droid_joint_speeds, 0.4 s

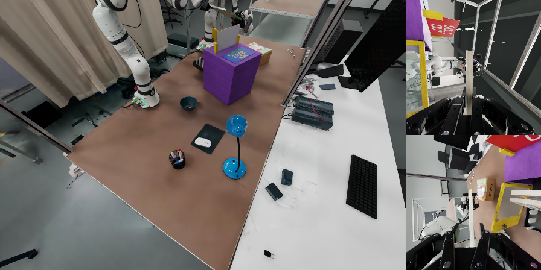R joints 63 -15 6 -127 11 172 78, 236 96 560, 29 82 -49, -15 -47 -87, 47. L joints 17 3 -4 -148 -77 52 58, 309 332 436, -26 -85 46, 14 44 89, 15. Camera 856 -1144 861, -29 51 -81, 87 49 -1

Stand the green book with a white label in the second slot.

[0.11, 0.02, -0.10, 0.03, 0.07, 0.01, -0.09, 0.46, 0.00, 0.01, -0.01, 0.00, 0.00, -0.01, 0.01, 1.00]
